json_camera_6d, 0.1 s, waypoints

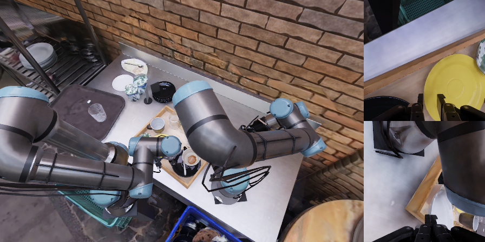R 263 80 951, -70 39 60, -71 -34 -61, 3. L -73 173 1002, -11 27 96, -45 -87 19, 24. Camera 1000, -2 -51 -86
{"right": {"position": [0.263, 0.080, 0.951], "rotation": [0.042, 0.855, -0.517, -0.714, -0.337, -0.614], "gripper": 0.003}, "left": {"position": [-0.073, 0.173, 1.002], "rotation": [-0.885, 0.411, -0.220, -0.452, -0.872, 0.189], "gripper": 0.024}}

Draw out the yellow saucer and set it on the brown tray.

{"right": {"position": [0.263, 0.080, 0.951], "rotation": [0.043, 0.855, -0.516, -0.715, -0.334, -0.614], "gripper": 0.000}, "left": {"position": [-0.076, 0.182, 1.020], "rotation": [-0.875, 0.426, -0.231, -0.469, -0.864, 0.185], "gripper": 0.024}}
